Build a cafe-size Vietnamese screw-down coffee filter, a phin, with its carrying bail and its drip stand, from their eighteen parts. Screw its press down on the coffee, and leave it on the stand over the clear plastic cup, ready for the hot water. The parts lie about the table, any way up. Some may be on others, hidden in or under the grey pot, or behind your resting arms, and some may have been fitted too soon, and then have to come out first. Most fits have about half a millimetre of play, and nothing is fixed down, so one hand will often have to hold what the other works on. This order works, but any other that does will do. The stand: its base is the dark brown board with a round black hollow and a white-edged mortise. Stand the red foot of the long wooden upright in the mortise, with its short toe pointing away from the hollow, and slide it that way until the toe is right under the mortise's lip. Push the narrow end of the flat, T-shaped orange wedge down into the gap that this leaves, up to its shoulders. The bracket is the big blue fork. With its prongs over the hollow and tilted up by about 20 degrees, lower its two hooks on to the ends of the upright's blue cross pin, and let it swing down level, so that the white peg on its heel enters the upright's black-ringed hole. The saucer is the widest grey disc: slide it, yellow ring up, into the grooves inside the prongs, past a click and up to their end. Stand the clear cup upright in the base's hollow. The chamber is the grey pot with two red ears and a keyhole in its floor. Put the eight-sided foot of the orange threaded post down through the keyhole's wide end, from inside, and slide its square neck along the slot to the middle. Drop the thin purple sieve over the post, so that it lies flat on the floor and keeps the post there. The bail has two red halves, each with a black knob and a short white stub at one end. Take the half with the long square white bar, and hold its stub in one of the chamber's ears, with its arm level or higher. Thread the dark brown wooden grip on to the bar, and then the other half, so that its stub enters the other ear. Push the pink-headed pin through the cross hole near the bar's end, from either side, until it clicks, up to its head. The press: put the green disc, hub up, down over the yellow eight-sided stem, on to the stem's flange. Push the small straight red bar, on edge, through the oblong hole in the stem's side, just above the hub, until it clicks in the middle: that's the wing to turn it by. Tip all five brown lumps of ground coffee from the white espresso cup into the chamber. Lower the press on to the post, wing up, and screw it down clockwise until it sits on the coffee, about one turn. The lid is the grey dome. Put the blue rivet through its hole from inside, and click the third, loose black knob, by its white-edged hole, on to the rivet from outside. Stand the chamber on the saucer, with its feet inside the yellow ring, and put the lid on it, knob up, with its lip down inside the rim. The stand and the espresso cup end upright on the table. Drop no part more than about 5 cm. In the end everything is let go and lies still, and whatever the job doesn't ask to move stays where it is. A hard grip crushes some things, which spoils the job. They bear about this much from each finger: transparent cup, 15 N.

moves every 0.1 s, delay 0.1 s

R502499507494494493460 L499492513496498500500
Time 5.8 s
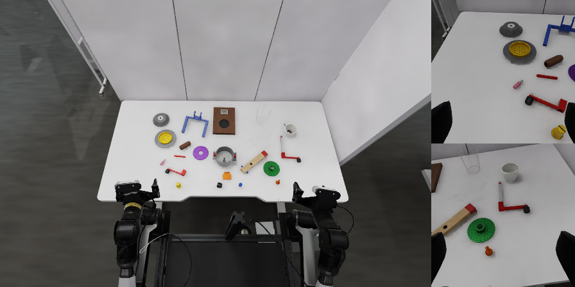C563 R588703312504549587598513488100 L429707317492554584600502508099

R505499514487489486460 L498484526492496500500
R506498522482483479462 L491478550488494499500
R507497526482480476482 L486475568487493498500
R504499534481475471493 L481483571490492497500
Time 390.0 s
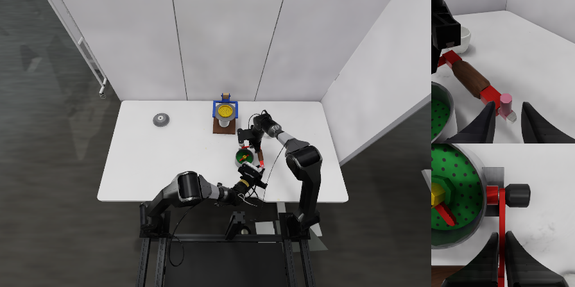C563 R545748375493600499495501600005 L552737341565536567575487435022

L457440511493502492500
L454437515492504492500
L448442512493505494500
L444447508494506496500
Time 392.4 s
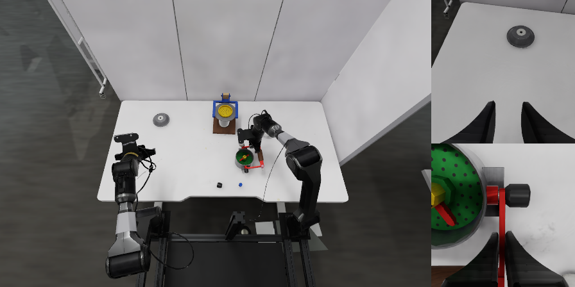C563 R545748375493600499495501600005 L422700350486572568598501520022

L494506497496497500500
L496505498497498500500
L496505498497498499500
L496505498497498499500
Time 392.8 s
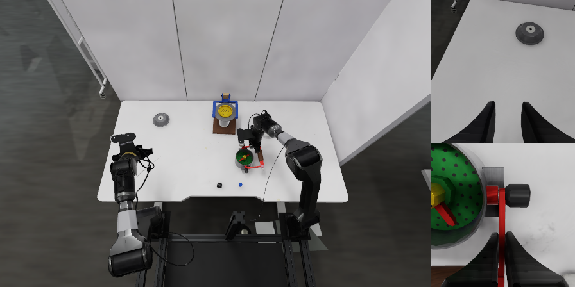C563 R545748375493600499495501600005 L421701350485572567598502521022

L498504499
L499502500
hold
hold
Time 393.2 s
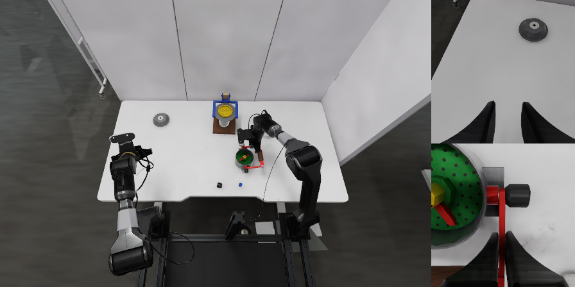C563 R545748375493600499495501600005 L420702349484574565598502522022

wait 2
R500502500500499503496
R500503501500499507496
R499504501499499511496
R499504500499499512496
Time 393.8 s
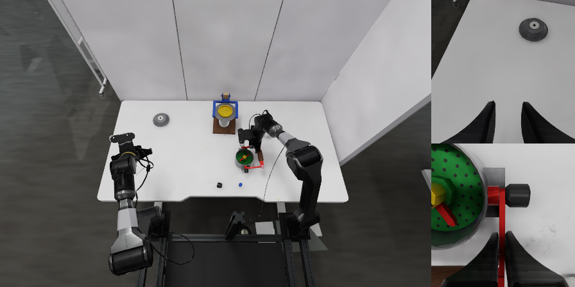C563 R545749375487599498494501600005 L420702349484574565598502522022

R499504500500499513496
R499504500500500512496
R499503500500500508496
R499502500500500504495
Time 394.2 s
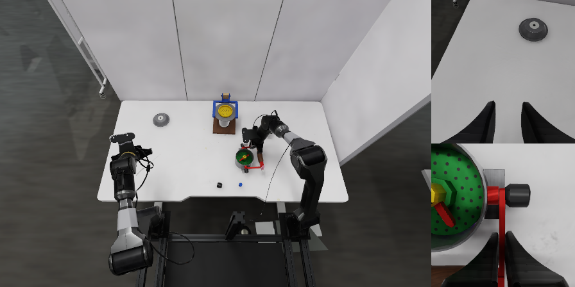C563 R545750375474597497494502600005 L420702349484574565598502522022

hold
hold
R500500500501500501514
R500500500501500501512
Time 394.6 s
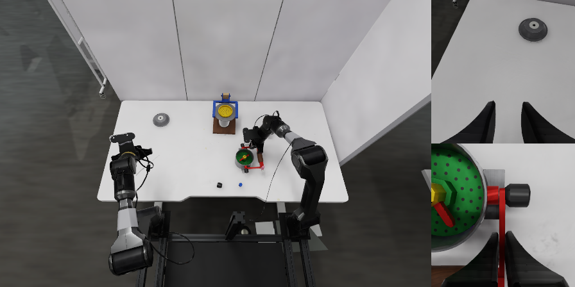C563 R545751375474596497494502600007 L420702349484574565598502522022

R500500500501500500509
hold
hold
R501498501
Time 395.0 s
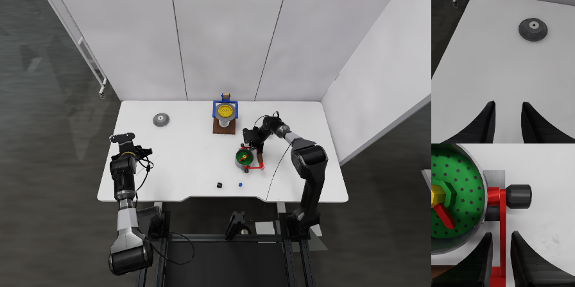C563 R545751375473596497495501600016 L420702349484574565598502522022

hold
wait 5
R504488500
R507476500
R525476508506511493500
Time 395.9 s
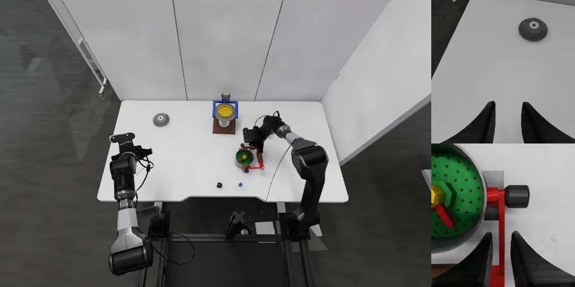C563 R545748375473596498494500600016 L420702349484574565598502522022

R542480515511522486500
R554486522518532483500
R558491525522535484500
R550489526527533489500
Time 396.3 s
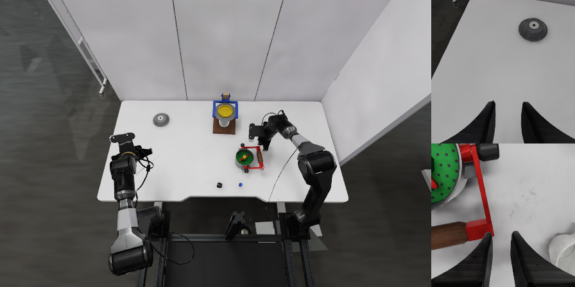C563 R560742380492598519520483597016 L420702349484574565598502522022

R542485526530530494500
R527481523531524502500
R514478520531519507500
R500479512527513513500
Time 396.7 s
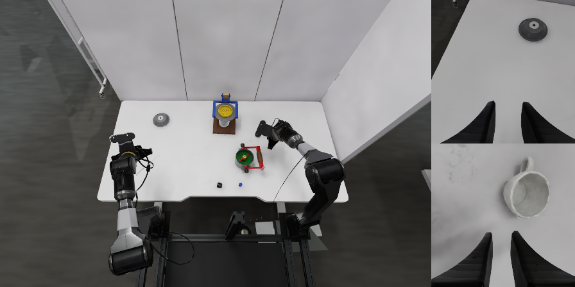C563 R571738387506587549546454576016 L420702349484574565598502522022

R490480506525508518500
R478484495519503523500
R469488486515499526500
R462495472507495529500
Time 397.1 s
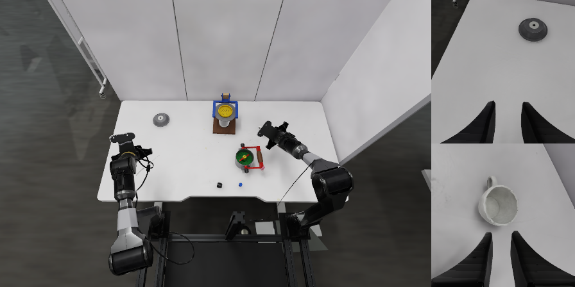C563 R567732386494573569561448560016 L420702349484574565598502522022

R456501461500492531500
R457506456495491528500
R468507463492493521500
R468511455488492520500
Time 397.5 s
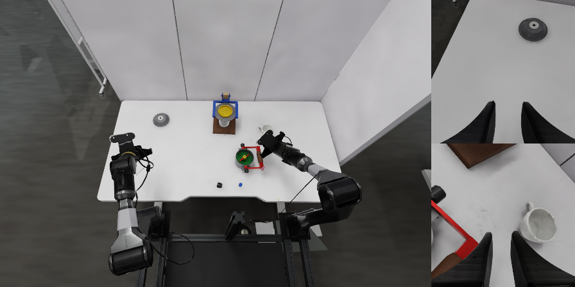C563 R555733374468567567570469564016 L420702349484574565598502522022

R470515450484491518500
R471518445481491518500
R477516457484494513500
R482514469488495509500
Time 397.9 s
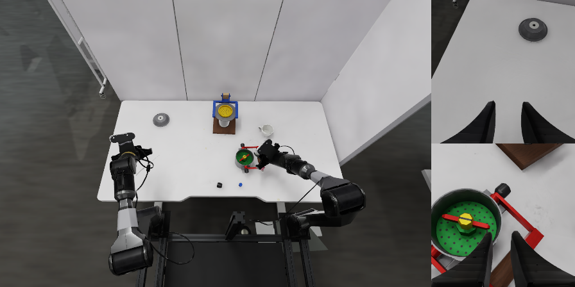C563 R547738358450570552568494573016 L420702349484574565598502522022

R488510486493498505500
R490508496497499503500
R494506500
R496506500
